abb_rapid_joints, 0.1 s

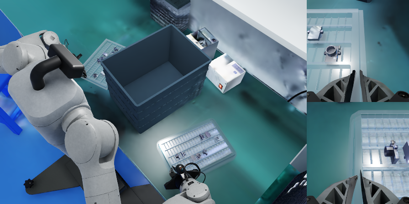R joints -143 -33 122 -97 19 -13 71, 219 -342 46, 20 68 -71, 96 -29 0, 9. L joints 135 -37 -114 -91 -15 -14 -70, 225 351 17, 24 -66 -71, -94 -34 0, 10. Camera -59 -522 1135, 35 38 -86, 75 -67 0
T_ROB_R: MoveAbsJ [-142.9,-33.2,121.8,-96.8,19.0,-13.2,70.6], vmax, fine, tool0;
T_ROB_R: g_MoveTo 9.4;
T_ROB_L: MoveAbsJ [135.1,-37.4,-114.4,-90.9,-15.4,-13.6,-69.7], vmax, fine, tool0;
T_ROB_L: g_MoveTo 10.3;

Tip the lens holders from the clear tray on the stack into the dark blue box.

T_ROB_R: MoveAbsJ [-145.6,-32.7,125.4,-98.8,20.7,-12.0,71.3], vmax, fine, tool0;
T_ROB_R: g_MoveTo 0.0;
T_ROB_L: MoveAbsJ [137.2,-37.4,-117.7,-93.2,-16.5,-12.2,-71.0], vmax, fine, tool0;
T_ROB_L: g_MoveTo 0.0;
